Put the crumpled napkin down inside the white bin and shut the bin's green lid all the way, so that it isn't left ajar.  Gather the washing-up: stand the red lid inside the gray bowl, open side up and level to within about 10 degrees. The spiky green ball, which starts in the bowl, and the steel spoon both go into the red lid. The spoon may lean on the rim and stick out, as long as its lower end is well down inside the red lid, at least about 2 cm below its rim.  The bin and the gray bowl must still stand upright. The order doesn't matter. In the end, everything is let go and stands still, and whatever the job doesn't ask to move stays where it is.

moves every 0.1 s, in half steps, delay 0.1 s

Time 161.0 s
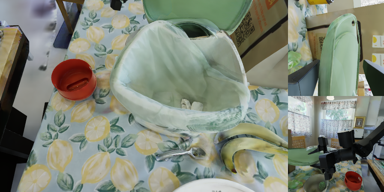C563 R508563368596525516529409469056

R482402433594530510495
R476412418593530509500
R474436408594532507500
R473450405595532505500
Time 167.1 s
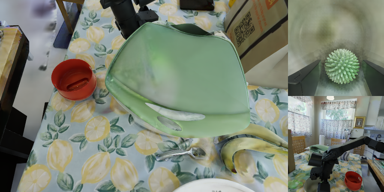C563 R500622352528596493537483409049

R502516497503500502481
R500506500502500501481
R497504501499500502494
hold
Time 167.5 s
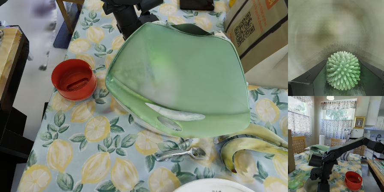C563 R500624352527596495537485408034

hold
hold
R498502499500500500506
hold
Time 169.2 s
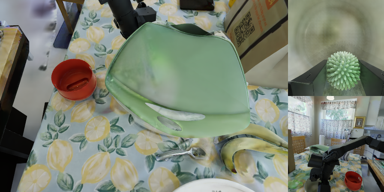C563 R499619354531594487538476411034

R485436510487498487500
R479432504491498488500
R461442488497500493500
R448448478
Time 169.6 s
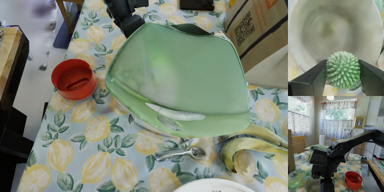C563 R495608355538590480537465414034

R423462457510502503500
R405474441514502511500
R393488429520504517500
R392496424521506519500
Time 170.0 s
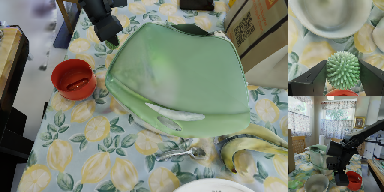C563 R475601344531594486537475411034

R399502428519504518500
R408502436518504517500
R426504449514502515500
R439502457513502513500
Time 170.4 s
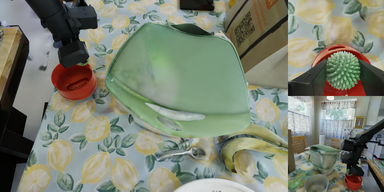C563 R456602330518598497536491407034

R459500471509502508500
R473500479506502506500
R489496491
R499494497
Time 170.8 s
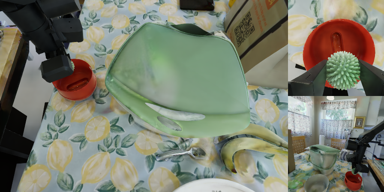C563 R449603326512599501535497406034

R503496502
R505494503
R503496502
R503496502
R502496501
hold
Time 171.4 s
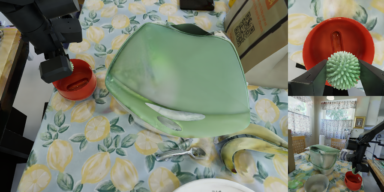C563 R449603326513599501535497406034

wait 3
R502528501
R504558500503502499500
R502578501503504502500
R501580503503504502500
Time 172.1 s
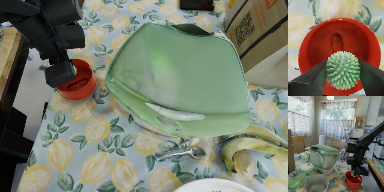C563 R450610326513599502535498406034

R500564500
R500544500
R502520501500502500517
R502506501500502500517
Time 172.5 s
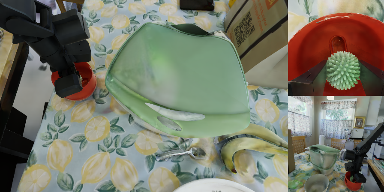C563 R450621326513599503533499406039

R500500500500500500510
hold
hold
hold
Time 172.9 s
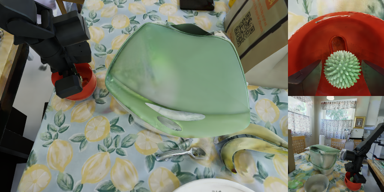C563 R450621326513599503533499405048

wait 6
R497480501505492496500
R493462503510484492500
R485452510513478487491
R478452513511476486491
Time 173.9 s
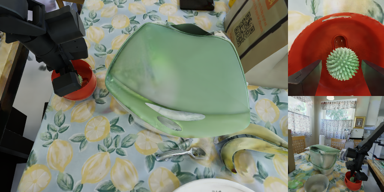C563 R449616327516598508539501408046

R471454522510472483490
R464458530510470480500
R463466531510472480493
R465472531507474481500
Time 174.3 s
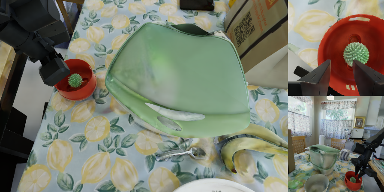C563 R442606332527594521558502419034

R474482524504480486500
R481490517503486490500
R491494507501494494500
R496498502
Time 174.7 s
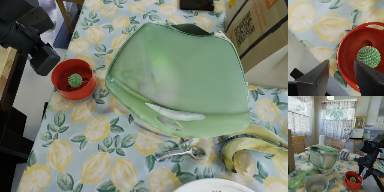C563 R438604336531591526566499425029

hold
hold
hold
hold
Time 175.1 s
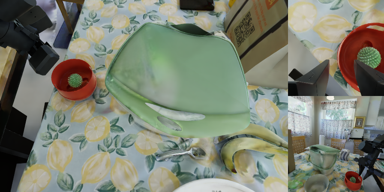C563 R438604336532591526566498425029

R503520507501500503500
R507540511
R507550511502498501500
R503554507
R501542503
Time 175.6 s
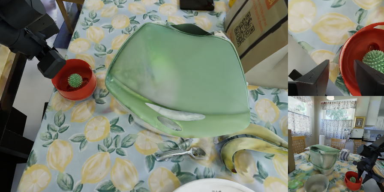C563 R439611338531591527567499426029

R500530500
R500514500499500502471
R502504501499500502471
R500500500500500500484
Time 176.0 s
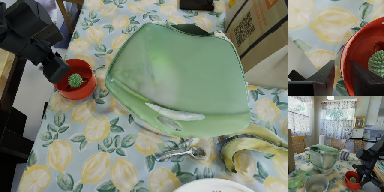C563 R439616338530591527567500426003

hold
hold
hold
hold
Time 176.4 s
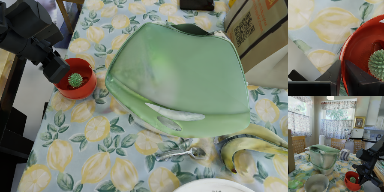C563 R439616338530591527567500426003

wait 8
R514488511
R530474520
R552452538500504500498
R565442548
R574436556501504498498
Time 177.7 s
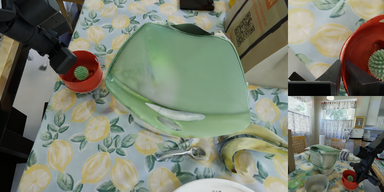C563 R446610343530592526566500425003

R577438555499504497498
R578444556
R580448557
R582462558
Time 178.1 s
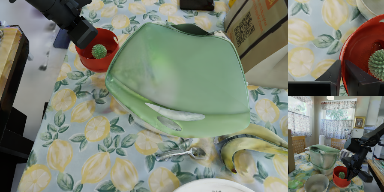C563 R462599354532591525564499424003

R582470558503498499498
R573484550
R563490542500496500498
R543496533
